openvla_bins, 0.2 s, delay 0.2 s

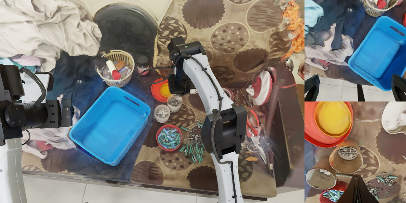R 109 -31 855, 1 45 89, 100 -8 3, 3. L -269 28 598, 0 -3 100, 100 -3 -1, 98. Camera 858, -2 -45 -89

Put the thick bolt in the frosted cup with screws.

128 129 131 128 128 128 0 128 128 128 128 128 128 255
